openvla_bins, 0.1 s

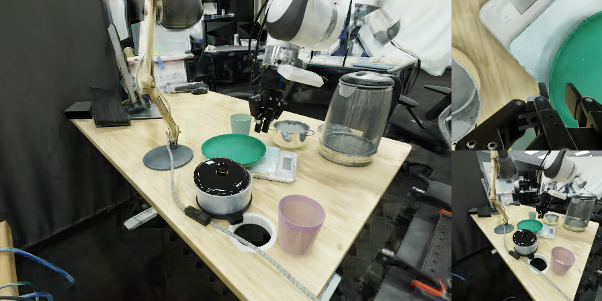R 106 -66 647, -20 92 34, -82 3 -57, 26. Camera 340, -1 -88 -48

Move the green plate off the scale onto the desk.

126 134 130 128 128 128 75
